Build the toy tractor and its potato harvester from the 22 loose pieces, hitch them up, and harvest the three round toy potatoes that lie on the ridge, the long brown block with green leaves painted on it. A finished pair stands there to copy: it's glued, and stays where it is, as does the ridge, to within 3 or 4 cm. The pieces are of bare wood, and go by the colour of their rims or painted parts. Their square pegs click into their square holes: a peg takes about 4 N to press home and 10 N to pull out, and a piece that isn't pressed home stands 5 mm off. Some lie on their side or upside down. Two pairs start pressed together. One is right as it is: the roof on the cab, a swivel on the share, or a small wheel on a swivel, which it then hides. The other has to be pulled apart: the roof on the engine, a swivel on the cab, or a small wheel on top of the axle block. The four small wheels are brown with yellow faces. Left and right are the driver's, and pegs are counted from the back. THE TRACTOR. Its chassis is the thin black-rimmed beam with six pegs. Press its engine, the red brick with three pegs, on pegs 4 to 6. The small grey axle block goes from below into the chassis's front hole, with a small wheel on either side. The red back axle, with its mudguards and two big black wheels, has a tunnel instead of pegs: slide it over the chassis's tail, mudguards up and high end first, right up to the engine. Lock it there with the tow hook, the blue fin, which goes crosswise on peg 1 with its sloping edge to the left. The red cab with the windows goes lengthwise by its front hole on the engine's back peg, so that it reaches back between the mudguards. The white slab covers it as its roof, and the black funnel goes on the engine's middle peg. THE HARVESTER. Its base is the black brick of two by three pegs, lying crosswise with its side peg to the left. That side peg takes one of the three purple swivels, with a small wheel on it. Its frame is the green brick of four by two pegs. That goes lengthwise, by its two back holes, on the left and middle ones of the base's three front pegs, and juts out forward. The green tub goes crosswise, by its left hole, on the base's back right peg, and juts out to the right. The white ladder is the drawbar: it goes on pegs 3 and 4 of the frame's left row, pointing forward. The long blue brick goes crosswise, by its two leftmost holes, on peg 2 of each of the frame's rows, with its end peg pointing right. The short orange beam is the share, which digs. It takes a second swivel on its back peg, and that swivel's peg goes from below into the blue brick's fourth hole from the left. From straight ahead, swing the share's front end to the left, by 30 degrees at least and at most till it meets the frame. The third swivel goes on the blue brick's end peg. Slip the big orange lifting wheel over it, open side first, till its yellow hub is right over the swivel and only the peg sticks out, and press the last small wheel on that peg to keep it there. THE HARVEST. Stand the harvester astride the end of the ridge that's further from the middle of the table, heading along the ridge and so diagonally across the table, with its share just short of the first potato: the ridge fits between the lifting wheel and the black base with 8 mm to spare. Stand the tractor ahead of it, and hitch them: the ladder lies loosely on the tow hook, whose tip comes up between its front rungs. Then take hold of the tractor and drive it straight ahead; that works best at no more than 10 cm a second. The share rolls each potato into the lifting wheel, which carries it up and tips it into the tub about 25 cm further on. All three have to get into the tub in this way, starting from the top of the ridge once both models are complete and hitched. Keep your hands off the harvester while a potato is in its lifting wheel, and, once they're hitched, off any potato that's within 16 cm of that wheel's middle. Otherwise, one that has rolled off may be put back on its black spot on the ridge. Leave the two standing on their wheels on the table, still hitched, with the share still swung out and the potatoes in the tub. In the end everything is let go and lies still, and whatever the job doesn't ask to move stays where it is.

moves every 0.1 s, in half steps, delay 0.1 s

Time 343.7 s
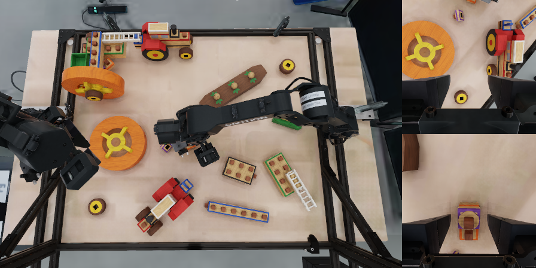C579 R495699281498600501544501410054 L437636262529595488563472428051

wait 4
R500480500
R501462498
R501450498
R502452501
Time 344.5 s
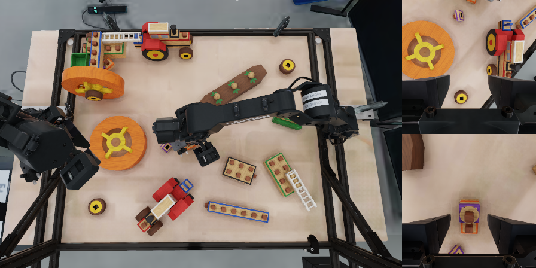C579 R495694281498600501544501410054 L437636262529595488563472428051

R502472501
R500490500
hold
hold
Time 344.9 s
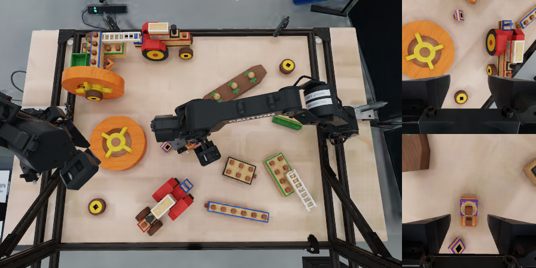C579 R495689281498600501544501410054 L437636262529595488563472428051

R501500496
R505500485500504500500
R508500467500510500500
R511502449498514499500
R514502437498518499500
R519500427498522499500
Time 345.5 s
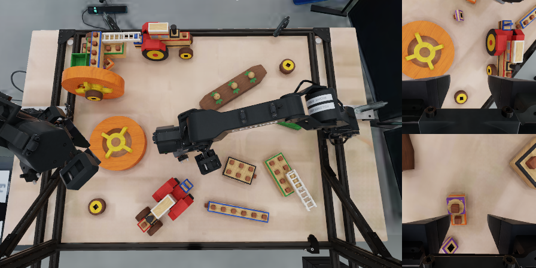C579 R497689272498600501536501407054 L437636262529595488563472428051

R526500418499524498500
R530498413498526499500
R537500411496528499500
R542502408497530497500
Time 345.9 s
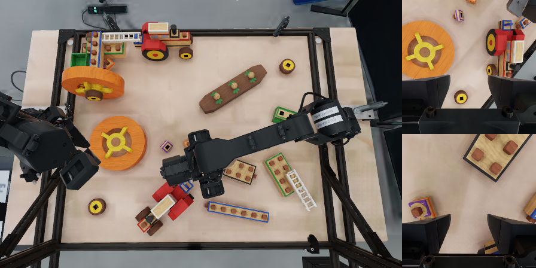C579 R502689258499600501521501402054 L437636262529595488563472428051

R545500411499530498500
R548498414499528498500
R551500419499528498500
R548500429499526498500
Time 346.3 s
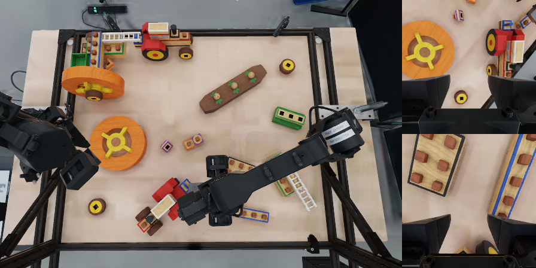C579 R511689240500600500501500400054 L437636262529595488563472428051

R548500437501524498500
R543500446500520500500
R538500457500516500500
R527500471499512498500
